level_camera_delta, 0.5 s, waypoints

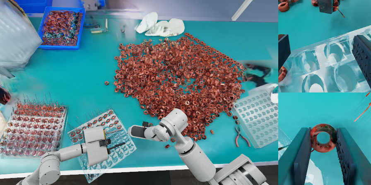R 44 748 57, -17 98 7, 97 17 -14, 22. L -55 740 41, 85 45 29, 26 14 -96, 61. Camera 792, 5 93 37, 100 -5 0

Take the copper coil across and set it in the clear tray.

R424490486507457520494 L500500500500500500499
